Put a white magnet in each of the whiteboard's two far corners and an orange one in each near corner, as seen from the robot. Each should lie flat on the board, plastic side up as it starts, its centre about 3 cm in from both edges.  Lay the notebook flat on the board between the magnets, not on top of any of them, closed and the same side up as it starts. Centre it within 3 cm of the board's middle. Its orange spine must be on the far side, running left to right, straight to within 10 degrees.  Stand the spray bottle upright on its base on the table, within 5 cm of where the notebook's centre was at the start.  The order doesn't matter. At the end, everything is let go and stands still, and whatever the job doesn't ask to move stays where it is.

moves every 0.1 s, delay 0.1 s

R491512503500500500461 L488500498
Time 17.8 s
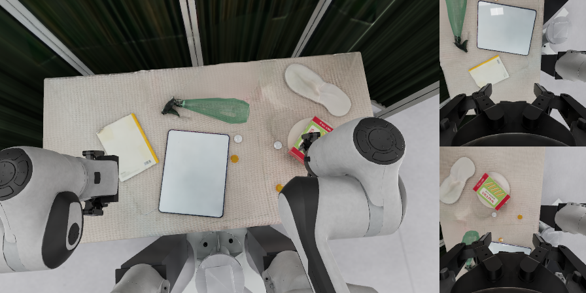C580 R551675269500600499507499400085e559589152 L425673258499600500506500400085e435589139

R482523506500500500461 L475500497
R474535508500500500464 L464500495
R468544508498501500474 L454500493
R466548508498501501483 L451500492
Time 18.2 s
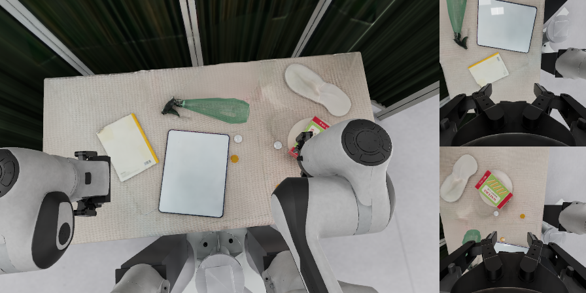C580 R547679271501600502508502400058e559588154 L420673257499600500507500400085e435589139

R466549509498501501492 L450500492
R475537506 L464500494
R475536506497502501500 L466500495
R474537507 L465501496
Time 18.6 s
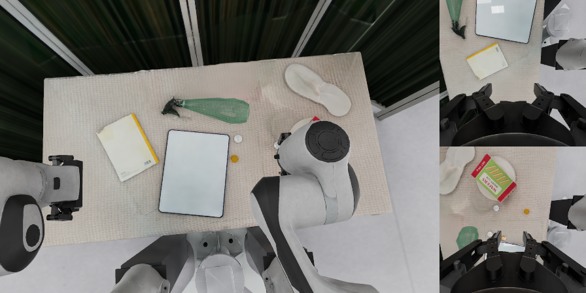C580 R538691273501600501509501400046e557584164 L406673255500600500508500400085e435589139

R470541509 L459501496
R475535506 L466502497
R474537505 L477502500
R472539506 L487503502
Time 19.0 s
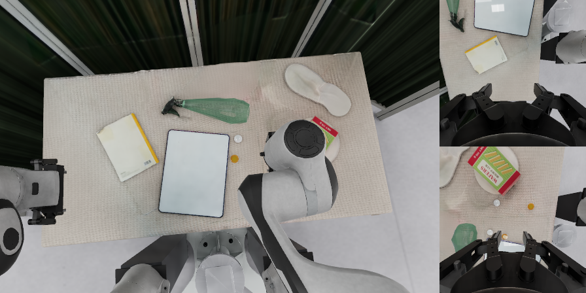C580 R532699276501600501509501400046e556582172 L399672253500600501508501400085e435589139

R469542508 L493503504
R475535506 L493504503
R474537507 L493504503
R472538509 L494503503
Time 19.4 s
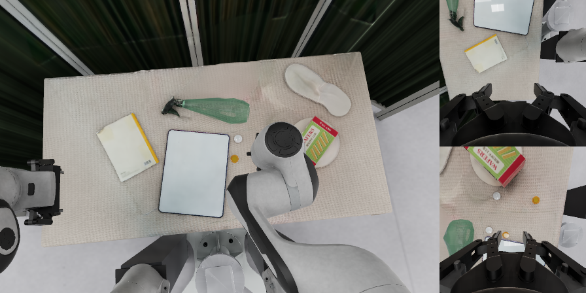C580 R526708277501600501509501400046e553581182 L397672253500600500507500400085e435589140

R468541511 L496502502
R473534509 L497501501
R473537509
R474538510
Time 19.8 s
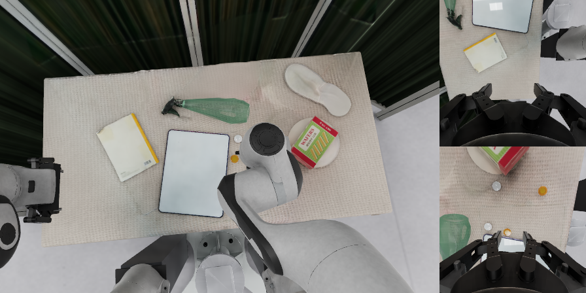C580 R519717279500600501508501400046e550581194 L396673254499600499506499400085e435588142

R474540511
R477537510
R482535508
R487532506
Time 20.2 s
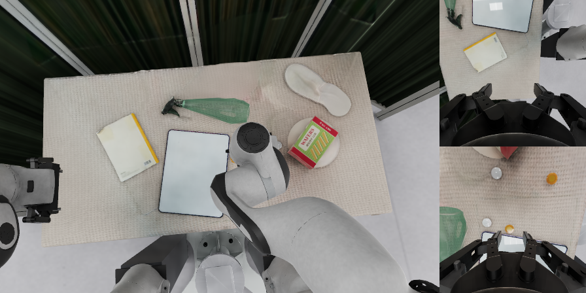C580 R513725281499600500508501400046e547583204 L396673254499600499506499400085e435588142

R491528505
R493525503
R494522503
R495519503
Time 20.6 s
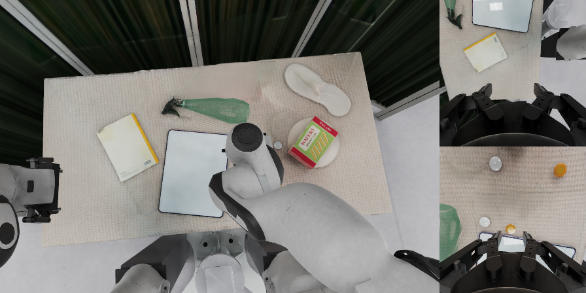C580 R511732282499600500507500400046e546585212 L396673254499600499506499400085e435588142

R495518503
R496517503
R496518502
R497515502
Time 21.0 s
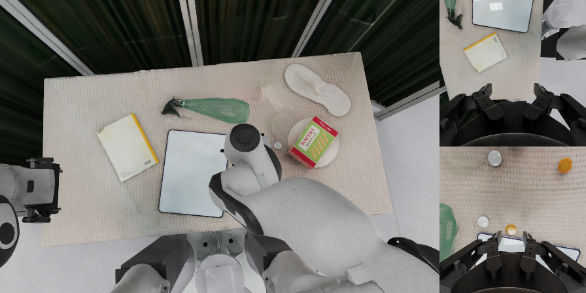C580 R510735282499600500507500400046e545587215 L396673254499600499506499400085e435588142

R498513502
R498510502
R498508502
R499507502
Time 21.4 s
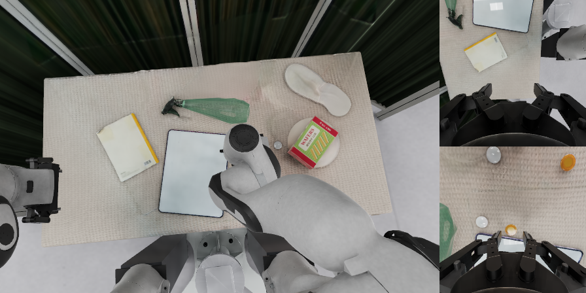C580 R509736282499600499507500400046e544587217 L396673254499600500506500400085e435588141

R499507502
R499507501
R499506501
R499504501
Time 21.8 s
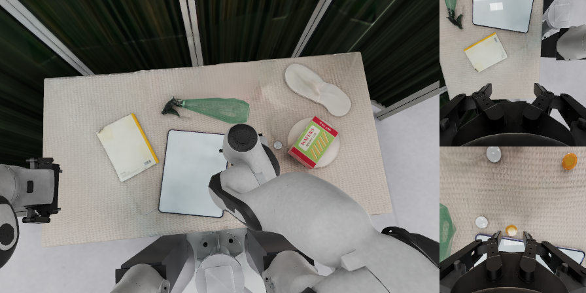C580 R509738283500600499507499400046e544588218 L396673254499600500506500400085e435588141

hold
hold
R500498500
R501498499
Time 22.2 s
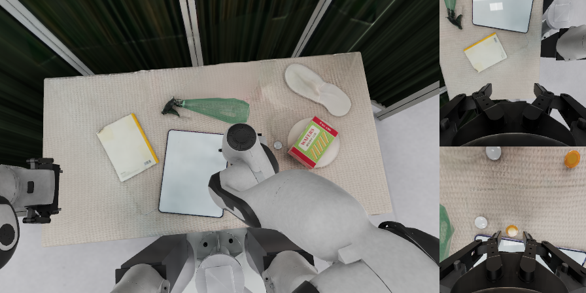C580 R509739283500600499507499400046e543589220 L396673254499600500506500400085e435588141

R501498499
R501498499
R501498499
R501498499
R501498499
R501498499
R501502499
R501505499
R501508499
R501511499
R501513498
R501515498
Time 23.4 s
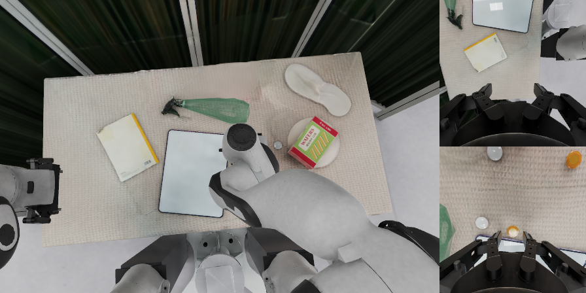C580 R509739283500600500507500400046e543589220 L396673254499600500506500400085e435588141

R500516498
R500513498
R499510498
R499507499
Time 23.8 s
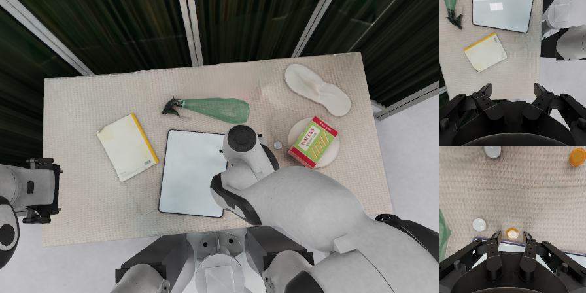C580 R510742283500600499507499400046e543590222 L396673254499600500506500400085e435588141

R499506499
R499505500
R499505500
R499505499
R499504500
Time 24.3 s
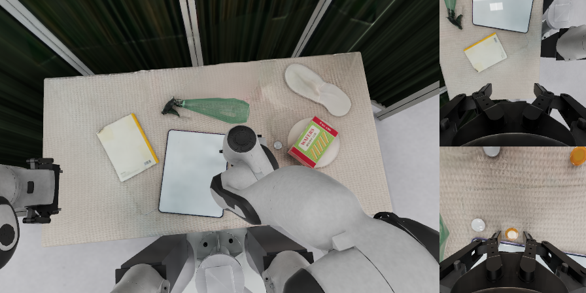C580 R509743283500600499507499400046e543590223 L396673254499600500506500400085e435588141

R500503500
R500501501
hold
R499499501
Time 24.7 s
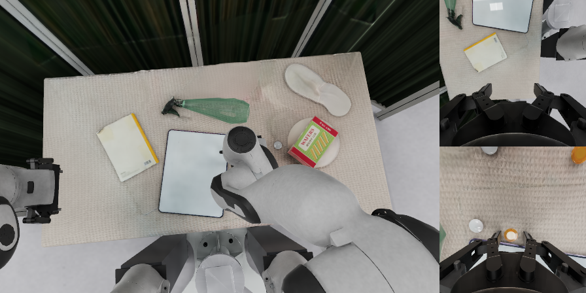C580 R509744283500600499507499400046e542591224 L396673254499600500506500400085e435588141

R499499501
hold
R500499501501500500460
R500499501501500500460
R500499500501500500460
R500500499500500500467
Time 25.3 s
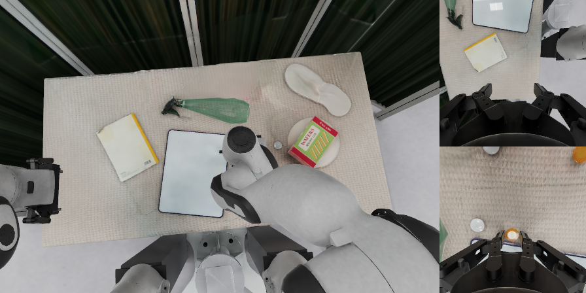C580 R509743283500600500507500400030e542591224 L396673254499600500506500400085e435588141

R501500499500500500473
R501500499500500500473
R501500499500500500473
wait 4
R499483498
R497466497
R486461488
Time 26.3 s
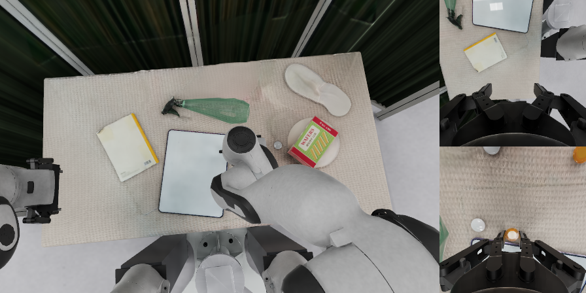C580 R509743283500600500507500400027e542590223 L396673254499600500506500400085e435588141

R475459479
R468464472
R464475466
R463484463
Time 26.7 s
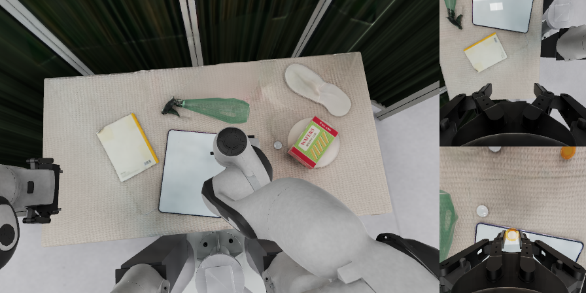C580 R501734280500600501508501400027e543587215 L396673254499600500506500400085e435588141

R464490463
R475494471
R475494473
R473494473
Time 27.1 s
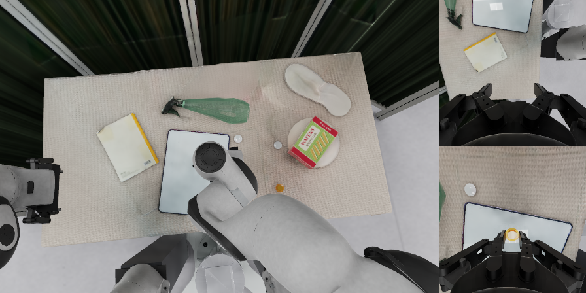C580 R490732271499600502509502400027e540586211 L396673254499600500506500400085e435588141

R467494470
R473494475
R471494475
R469494476
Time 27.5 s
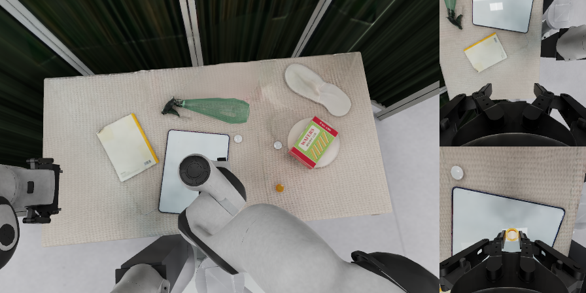C580 R481732264499600501508501400027e538586209 L396673254499600500506500400085e435588141

R465493475
R471494480
R469496480
R467497479
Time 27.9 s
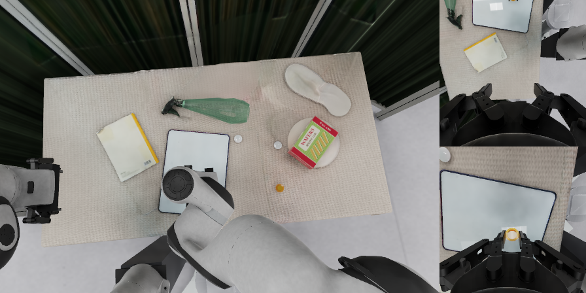C580 R472731256498600501508501400027e536586208 L396673254499600500506500400085e435588141

R463499477
R469500481
R467502480
R466504480
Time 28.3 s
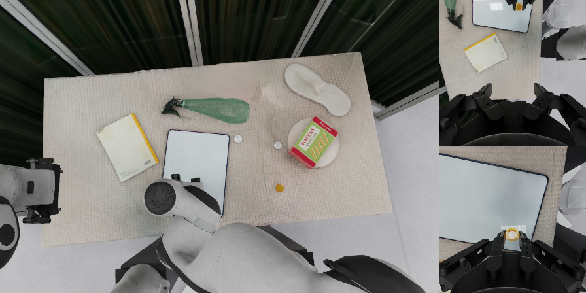C580 R463730250498600502507502400027e533586207 L396673254499600500506500400085e435588141

R463505478
R469505482498500498490
R476512487498500498490
R484517493
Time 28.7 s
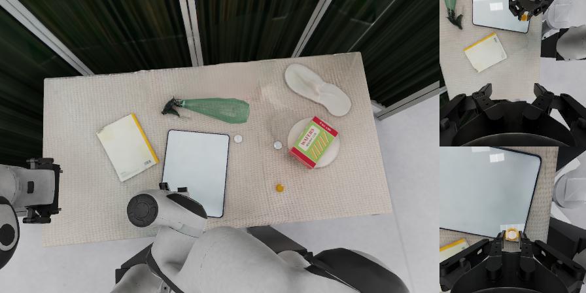C580 R454731243498600501508502400027e530588209 L396673254499600500506500400085e435588141

R489520496
R490521498
R490518500
R489515501
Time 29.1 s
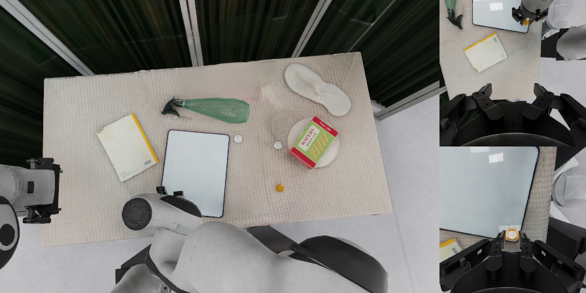C580 R452737241500600500508500400027e526591212 L396673254499600500506500400085e435588141

R489512501
R490509501
R492508502
R493509502
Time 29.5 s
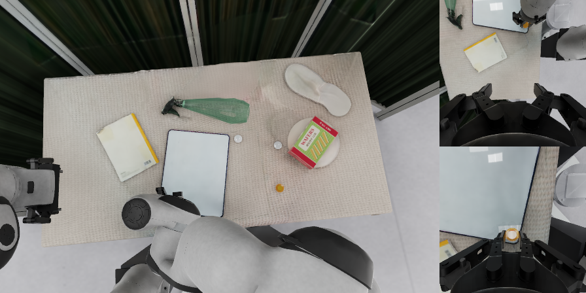C580 R451739240500600500508500400027e523593214 L396673254499600500506500400085e435588141

R494509503
R494507503
R494504503
R493502503
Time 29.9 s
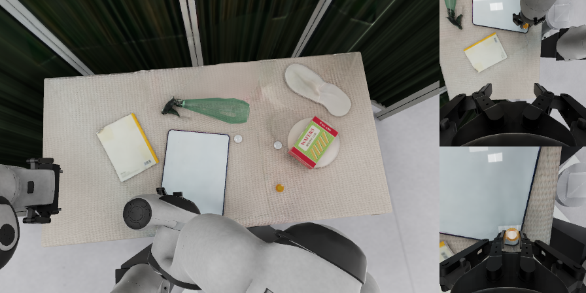C580 R451742240500600500507500400027e522594216 L396673254499600500506500400085e435588141

R493500503
R494500503
R494500503
R495500502
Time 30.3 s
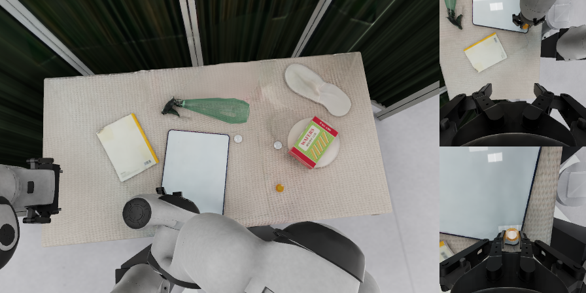C580 R450742240500600500507500400027e522594216 L396673254499600500506500400085e435588141

R497501501
hold
hold
hold
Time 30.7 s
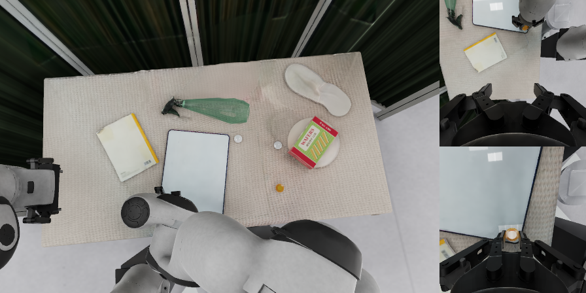C580 R449742241500600500507500400027e521595216 L396673254499600500506500400085e435588141

hold
hold
R501499500500500499519 L513506505500497500461
R501499500500500499519 L525512511500493499461
R501499500500500499519 L537518515501491499464
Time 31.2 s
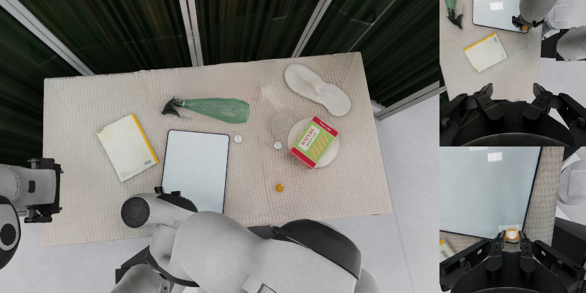C580 R449742241500600500507500400034e521595217 L398673254499600499509499400073e435588142

R502489501500500500512 L542522518501490498473
R502479501 L542524519501489498482
R503470501 L541524519502489498491
R514466504499497501500 L540523519502489498500
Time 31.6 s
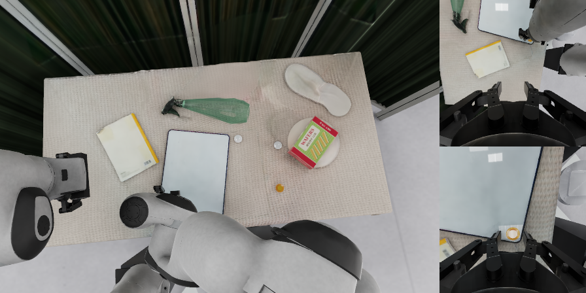C580 R448741241500600500507500400047e522594216 L410679259500600500517500402046e435587144

R524466508499494502500 L540523518502489498500
R535469511498493502500 L540522518501489498500
R546477513498491502500 L540522519501488498500
R551484513498490502500 L540522520501488498500
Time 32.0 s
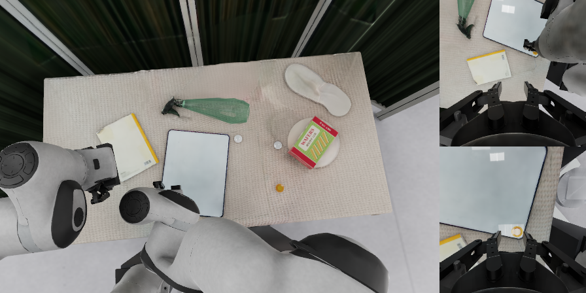C580 R451733245499600500511500401046e527590212 L422685264501600501528501404046e435585149

R552489512498490503500 L540523520502488498500
R552492512499490503500 L540523520502489497500
R551493512499489504500 L541523520501489497500
R550494512500489505500 L540523520501489497500
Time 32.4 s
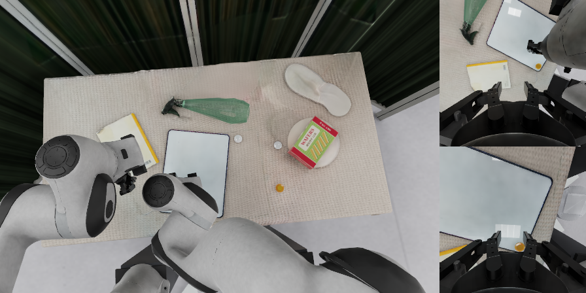C580 R464731251498600496521497402046e534587209 L434691269501600502539501408046e435583156

R550494512500489505500 L541522521501488498500
R551495512500489505500 L541522523501488498500
R551495512501490505500 L542521524501488497500
R552495511501490505500 L543521525501489497500
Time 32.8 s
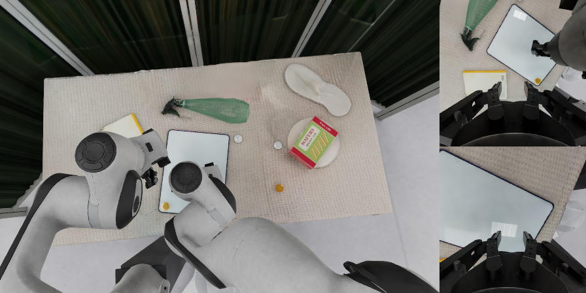C580 R477730255495600493531495405046e538585206 L446698273502600504549502413046e436582164

R553495510501489505500 L543521525501489497500
R554495509501489505500 L543521525501489497500
R554496506501489504500 L543521525501488497500
R555496504501490504500 L543522526501488497500
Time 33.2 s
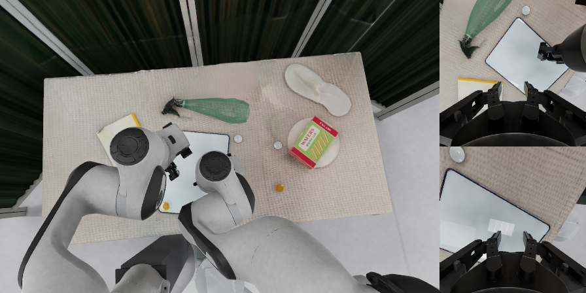C580 R490730260492599491541495409046e542584203 L459704278503600505559503419046e438581175

R554496501500490504500 L542522526501489497500
R554495498500490504500 L542522527501489498500
R554494496500489504500 L541523527501489498500
R554494494500489504500 L541523528501489498500
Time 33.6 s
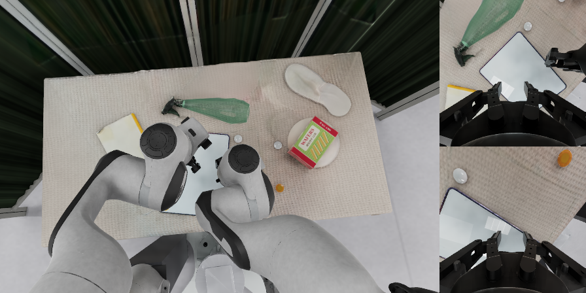C580 R503731262490599490550496414046e545583201 L472710282505600506568501427046e439582186

R554494492499490505500 L541523528501489498500
R553495490499490505500 L541524528501490498500
R552495489499490505500 L542524528501490498500
R551495488500490505500 L542524528501490498500
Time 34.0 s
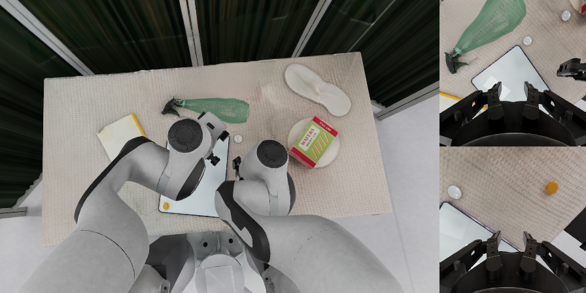C580 R518730262489598487559496420046e549582198 L484716287505600507576501435046e440585198

R550496487500490505500 L542524529501489499500
R550496486500490505500 L541523530501489499500
R550497485500490504500 L540524531502489499500
R548498485500490503500 L537525531502490499500
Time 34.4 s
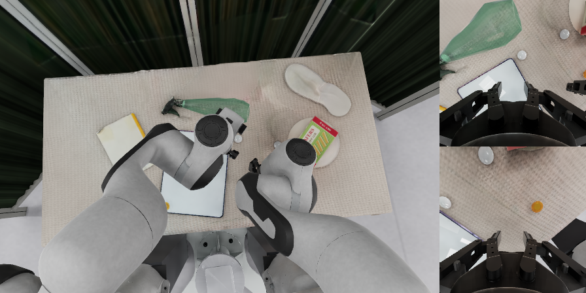C580 R531730261486598484566497425046e552581196 L497722292506600508583500444046e443589210

R543499486500490503500 L533524529502491499500
R534499487500492503500 L525520526502493499500
R525504488501493503500 L516520523502495500500
R518508489501495502500 L509519521502496500500
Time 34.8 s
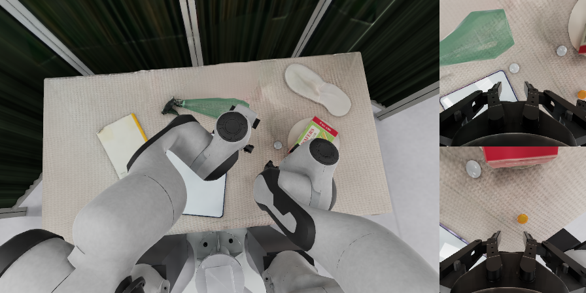C580 R543731260485597482572498430046e555581195 L508729296506599508588498452046e447595219

R514511489501496501500 L504518519503497500500
R512512491501496501500 L502516517503498500500
R512513493501497501500 L501513516
R512513494 L501511515
